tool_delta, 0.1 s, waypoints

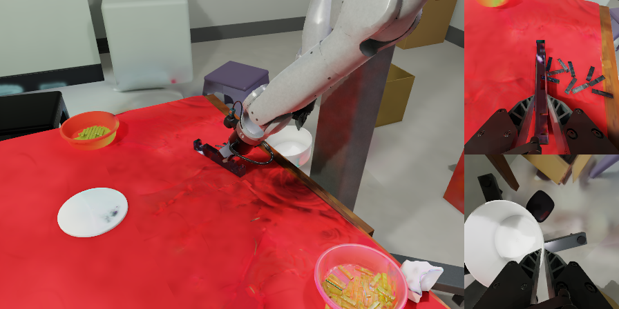R 228 718 1128, -5 99 10, 52 -6 85, 3. L -10 657 863, -38 85 37, 70 0 71, 21. Camera 683, 0 59 80, 100 0 0

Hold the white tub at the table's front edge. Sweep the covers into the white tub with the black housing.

R521462501500500500497 L500500501500500501495
